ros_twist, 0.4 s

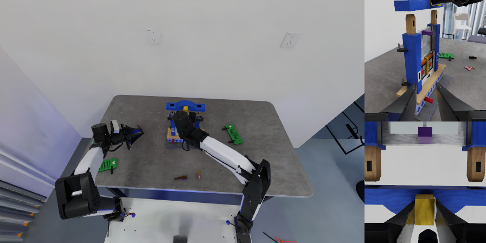R 429 1 331, 96 2 -28, -2 100 1, 20. L 342 229 243, 49 -86 -14, -87 -49 1, 22. Camera -105 -5 890, 64 3 -77, 5 -100 1

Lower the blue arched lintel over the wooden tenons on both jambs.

right_twist: {linear: {x: 0.000, y: 0.005, z: -0.005}, angular: {x: -0.02, y: 0.01, z: 0.01}}
right_gripper: {position: 0.000}
left_twist: {linear: {x: 0.000, y: 0.000, z: 0.000}, angular: {x: 0.00, y: 0.00, z: 0.00}}
left_gripper: {position: 0.023}
